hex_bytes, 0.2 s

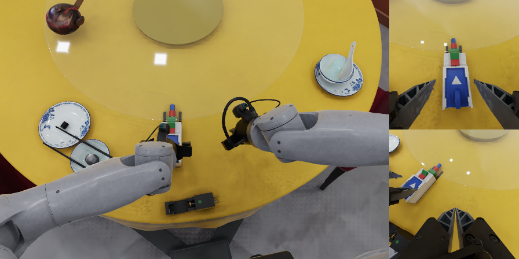R 108 737 299, -26 88 39, 82 0 57, 0. L -76 792 272, 2 87 49, 100 0 -3, 81. Camera 856, 0 93 38, 100 0 0

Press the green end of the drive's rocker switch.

8217D6820800800800FFF7DC6067367A07299295EC
